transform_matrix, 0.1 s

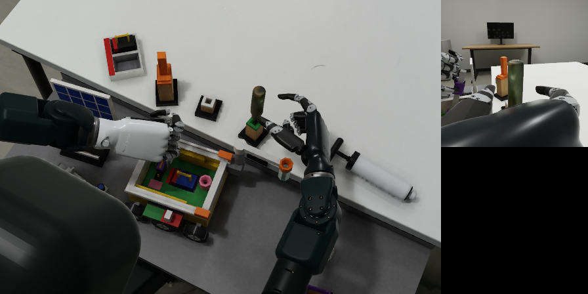R 586 -15 151, 17 98 5, 99 -17 0, 53, tips -23 90 170, -28 164 191, -35 84 132, -58 91 125, -76 101 110. L 462 149 86, 46 -6 -89, 1 -100 7, 28, tips 35 82 176, 43 147 193, 45 88 133, 67 94 123, 84 103 107. Camera 14 -225 1214, 38 21 -90, 49 -87 0
right matrix: -0.006 0.986 0.167 0.586 -0.050 -0.167 0.985 -0.015 0.999 -0.003 0.050 0.151; gripper: 0.053; thumb: -0.023 0.090 0.170; index: -0.028 0.164 0.191; middle: -0.035 0.084 0.132; ring: -0.058 0.091 0.125; little: -0.076 0.101 0.110
left matrix: 0.889 0.014 0.457 0.462 0.044 -0.997 -0.055 0.149 0.455 0.069 -0.888 0.086; gripper: 0.028; thumb: 0.035 0.082 0.176; index: 0.043 0.147 0.193; middle: 0.045 0.088 0.133; ring: 0.067 0.094 0.123; little: 0.084 0.103 0.107

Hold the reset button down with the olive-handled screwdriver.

right matrix: -0.011 0.986 0.169 0.590 -0.055 -0.169 0.984 -0.005 0.998 0.002 0.056 0.153; gripper: 0.052; thumb: -0.023 0.090 0.169; index: -0.028 0.163 0.191
left matrix: 0.890 0.011 0.457 0.462 0.041 -0.998 -0.056 0.148 0.455 0.068 -0.888 0.086; gripper: 0.014; index: 0.043 0.145 0.193
